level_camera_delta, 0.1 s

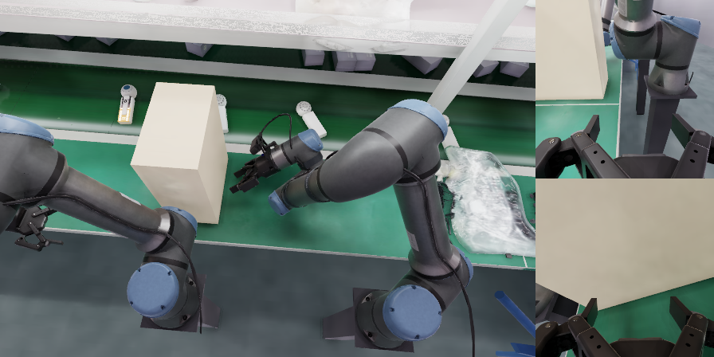R -100 952 476, -83 51 -23, 7 50 86, 88. L -545 867 291, 94 34 -7, -8 0 -100, 88. Camera 1015, 2 89 46, 100 -2 0

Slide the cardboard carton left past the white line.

R483501501500500500500
